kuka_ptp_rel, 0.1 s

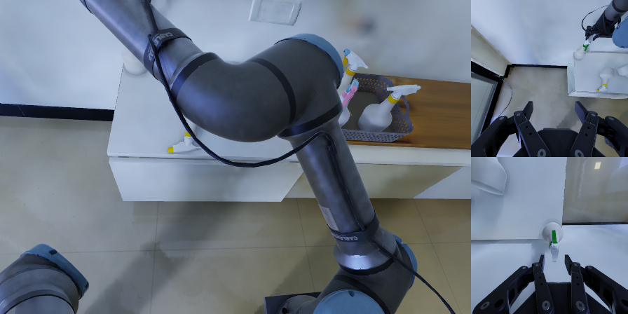R joints -51 -143 -34 -79 78 -141, 813 108 213, 30 0 -95, 3 100 1, 48. L joints -45 -53 -111 -85 72 40, 372 371 418, 48 2 -88, 3 -100 -1, 88. Camera 10 -20 734, 52 -20 -83, -10 -98 17

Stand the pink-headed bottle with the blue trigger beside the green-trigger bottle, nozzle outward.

R: PTP_REL {A1 0.00, A2 -0.10, A3 0.92, A4 -0.84, A5 0.00, A6 0.00}
R: GRIP(48.3)
